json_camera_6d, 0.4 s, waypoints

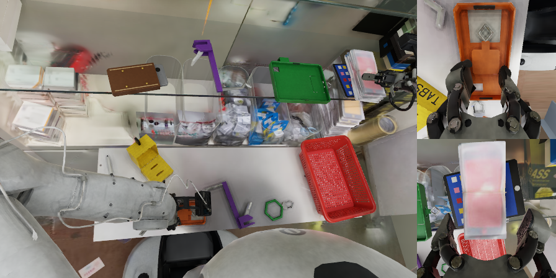R 538 -191 807, -17 -30 94, 98 8 20, 112. L -100 235 804, 13 34 93, 6 94 -35, 42. Camera 855, 22 -35 -91
{"right": {"position": [0.538, -0.191, 0.807], "rotation": [0.133, -0.952, -0.277, 0.977, 0.078, 0.200], "gripper": 0.112}, "left": {"position": [-0.100, 0.235, 0.804], "rotation": [0.990, -0.104, -0.099, 0.064, 0.935, -0.348], "gripper": 0.042}}

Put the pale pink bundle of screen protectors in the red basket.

{"right": {"position": [0.526, -0.195, 0.838], "rotation": [0.107, -0.953, -0.283, 0.976, 0.046, 0.212], "gripper": 0.106}, "left": {"position": [-0.080, 0.234, 0.809], "rotation": [0.990, -0.095, -0.100, 0.055, 0.937, -0.346], "gripper": 0.038}}
